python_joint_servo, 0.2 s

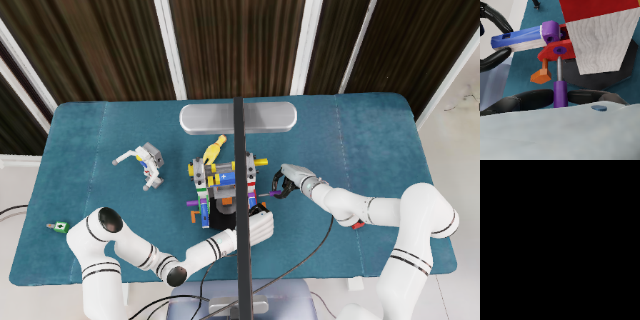R joints 64 -61 17 -100 11 26 -39, 441 -128 159, -22 70 -68, 97 6 -25, 14, tips -8 101 114, -25 114 146, -24 69 86, -40 74 74, -55 78 62. L joints -76 -89 -5 -108 52 56 107, 373 -59 174, 73 2 -68, 3 -100 1, 19, tips -13 97 116, 3 117 149, 10 72 83, 28 75 80, 45 79 71. Camera -43 0 1238, 49 -2 -87, -6 -100 -1
right.servo_j([1.120, -1.070, 0.293, -1.742, 0.194, 0.446, -0.678])
right.gripper.move(0.014)
right.move_thumb(-0.008, 0.101, 0.114)
right.move_index(-0.025, 0.114, 0.146)
right.move_middle(-0.024, 0.069, 0.086)
right.move_ring(-0.040, 0.074, 0.074)
right.move_little(-0.055, 0.078, 0.062)
left.servo_j([-1.331, -1.556, -0.084, -1.879, 0.906, 0.971, 1.876])
left.gripper.move(0.019)
left.move_thumb(-0.013, 0.097, 0.116)
left.move_index(0.003, 0.117, 0.149)
left.move_middle(0.010, 0.072, 0.083)
left.move_ring(0.028, 0.075, 0.080)
left.move_little(0.045, 0.079, 0.071)

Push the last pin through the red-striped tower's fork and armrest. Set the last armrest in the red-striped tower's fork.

right.gripper.move(0.000)
right.move_thumb(-0.008, 0.101, 0.115)
right.move_index(-0.025, 0.113, 0.146)
left.servo_j([-1.325, -1.570, -0.079, -1.846, 0.924, 0.960, 1.858])
left.gripper.move(0.000)
left.move_thumb(-0.013, 0.097, 0.117)
left.move_index(0.003, 0.116, 0.149)
